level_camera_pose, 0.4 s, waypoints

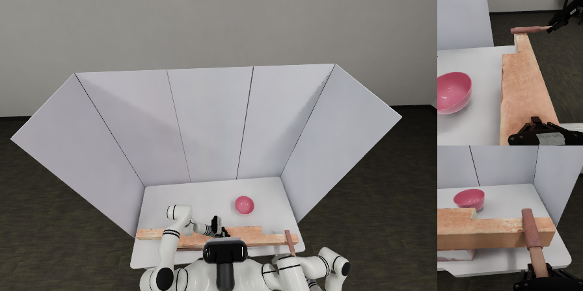R 461 1261 204, -2 71 70, 100 0 3, 24. L 70 1264 334, 71 70 2, 3 0 -100, 0. Camera 1421, 0 75 66, 100 -1 0
R615815301498571570600500503024 L517816334571570502503500400000

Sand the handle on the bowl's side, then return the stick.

R610815301498571570600500503000 L517817334570571502503500400000
